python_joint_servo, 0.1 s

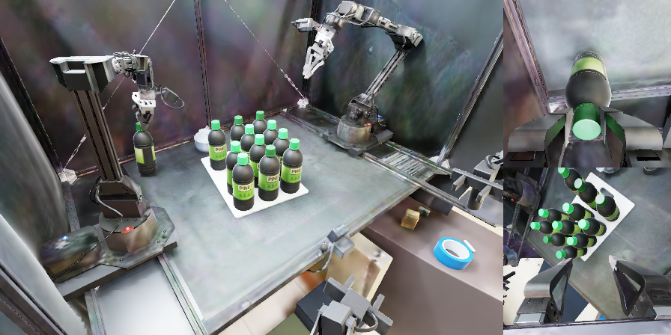R joints -10 -35 18 0 71 51, 46 -182 346, 9 57 -82, 52 -73 -44, 56. L joints 58 4 9 9 83 61, 313 311 188, 0 21 -98, -100 10 2, 29. Camera -570 479 604, 66 -47 -59, -58 -82 0
right.servo_j([-0.168, -0.619, 0.323, 0.008, 1.242, 0.882])
right.gripper.move(0.056)
left.servo_j([1.004, 0.069, 0.151, 0.165, 1.456, 1.070])
left.gripper.move(0.029)

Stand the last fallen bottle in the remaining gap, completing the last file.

left.servo_j([1.007, -0.019, 0.105, 0.102, 1.534, 0.890])
left.gripper.move(0.000)
